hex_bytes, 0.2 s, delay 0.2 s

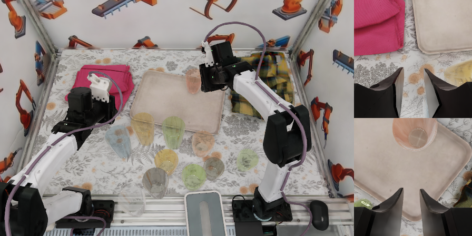R 119 809 598, -31 78 55, 92 11 36, 24. L -231 813 495, 28 55 79, 95 -5 -30, 30. Camera 960, 1 87 49, 100 -1 0

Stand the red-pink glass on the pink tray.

6C97A275B7F17E4813AFD86B9147BA7B87F682AB0A
